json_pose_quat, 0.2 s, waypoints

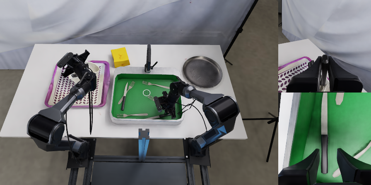R 195 -151 59, -12 15 -98, 97 21 -8, 31. L 391 333 312, 79 58 -21, 62 -72 32, 10. Camera -170 3 974, 47 -1 -88, -2 -100 0
{"right": {"position": [0.195, -0.151, 0.059], "rotation": [0.095, -0.628, -0.772, -0.022], "gripper": 0.031}, "left": {"position": [0.391, 0.333, 0.312], "rotation": [0.095, -0.691, -0.360, -0.620], "gripper": 0.010}}

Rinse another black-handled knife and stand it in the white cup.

{"right": {"position": [0.194, -0.152, 0.059], "rotation": [0.098, -0.629, -0.771, -0.020], "gripper": 0.032}, "left": {"position": [0.401, 0.354, 0.291], "rotation": [0.137, -0.689, -0.386, -0.598], "gripper": 0.000}}
